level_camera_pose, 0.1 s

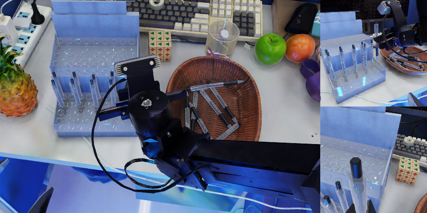R -32 564 431, -28 27 92, 95 -3 30, 9. L -195 539 211, 52 2 85, 85 1 -52, 88. Camera 724, 3 83 55, 100 -4 0
R492641358472527592595497530009 L451635303552502585585501448088

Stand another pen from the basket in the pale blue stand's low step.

R491642359473526593596498529000
